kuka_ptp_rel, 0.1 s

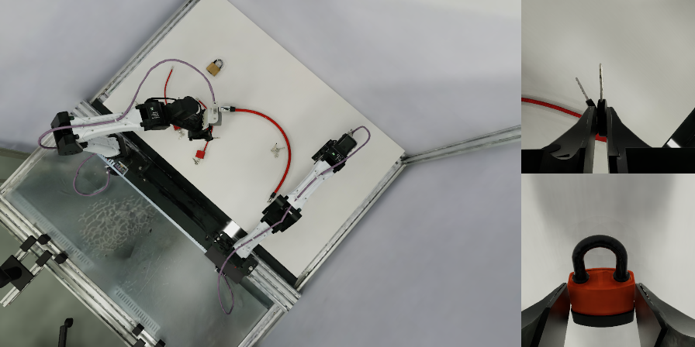R joints -3 143 132 -65 0 1, 506 -331 59, 23 -2 -97, -7 -100 1, 46. L joints -32 85 65 -29 21 -1, 284 53 176, 34 -62 -70, -69 -68 27, 6. Camera 235 -235 1277, 6 5 -100, 66 -75 0

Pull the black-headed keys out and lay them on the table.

R: PTP_REL {A1 -0.02, A2 0.15, A3 -0.91, A4 0.95, A5 0.02, A6 -0.10}
R: GRIP(1.1)
L: GRIP(0.0)
